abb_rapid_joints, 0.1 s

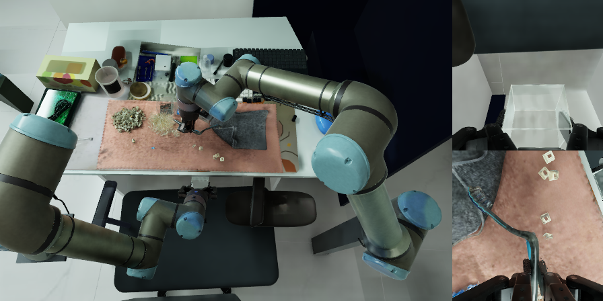R joints 140 -50 72 -117 -86 -9, 367 86 74, -2 10 -99, -87 49 7, 11. L joints -14 -57 121 -146 -51 -102, 181 58 -52, 64 -4 -77, 6 100 0, 64. Camera -164 -25 1031, 41 -2 -91, -4 -100 0
T_ROB_R: MoveAbsJ [140.1,-49.5,72.3,-117.0,-86.0,-9.5], vmax, fine, tool0;
T_ROB_R: g_MoveTo 11.1;
T_ROB_L: MoveAbsJ [-13.6,-56.6,120.6,-146.4,-50.8,-102.3], vmax, fine, tool0;
T_ROB_L: g_MoveTo 64.2;

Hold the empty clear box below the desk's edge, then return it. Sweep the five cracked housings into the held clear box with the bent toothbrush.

T_ROB_R: MoveAbsJ [144.0,-45.1,66.0,-114.7,-85.6,-15.5], vmax, fine, tool0;
T_ROB_R: g_MoveTo 0.0;
T_ROB_L: g_MoveTo 43.5;
